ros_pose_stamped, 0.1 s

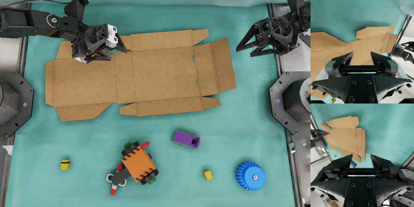R 136 -273 128, -4 56 -83, 5 -83 -56, 66. L 154 120 69, 6 -60 -80, 10 -79 60, 66. Camera -140 10 680, 21 -2 -98, -1 -100 2
right_pose: {position: {x: 0.1365, y: -0.2730, z: 0.1275}, orientation: {x: -0.956, y: -0.028, z: 0.012, w: 0.293}}
right_gripper: {position: 0.0660}
left_pose: {position: {x: 0.1537, y: 0.1197, z: 0.0691}, orientation: {x: 0.947, y: 0.057, z: 0.011, w: 0.317}}
left_gripper: {position: 0.0660}

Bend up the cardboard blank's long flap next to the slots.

right_pose: {position: {x: 0.1333, y: -0.2712, z: 0.1278}, orientation: {x: -0.955, y: -0.038, z: 0.014, w: 0.295}}
left_pose: {position: {x: 0.1539, y: 0.1165, z: 0.0752}, orientation: {x: 0.944, y: 0.051, z: 0.015, w: 0.325}}
